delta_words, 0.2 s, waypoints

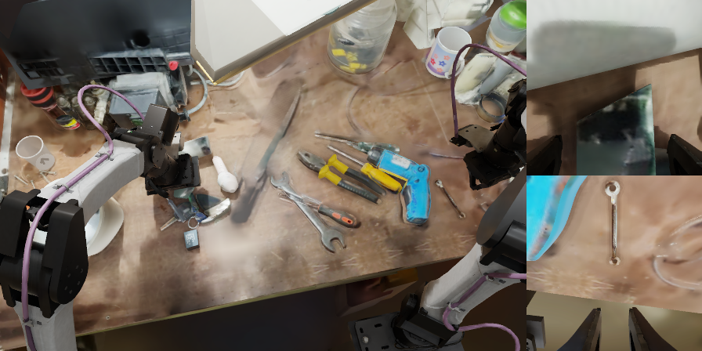R 440 733 348, 6 99 -11, 92 -1 40, 18. L -184 827 393, 18 97 18, 97 -20 10, 68. Camera 857, 0 90 45, 100 0 0

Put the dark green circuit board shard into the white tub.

R right 0 open 1 L down 6 near 4 tipnear 1 close 4
